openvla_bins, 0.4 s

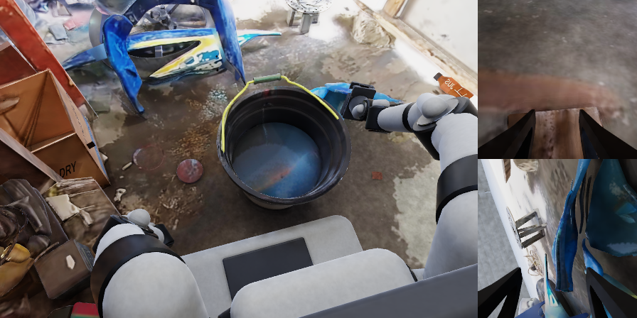R 353 -210 1011, 5 -58 82, -15 80 58, 56. L -370 369 857, -70 69 20, -64 -72 27, 39. Camera 971, 0 -43 -90

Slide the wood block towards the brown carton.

132 152 97 122 126 137 177 137 135 134 125 138 119 111
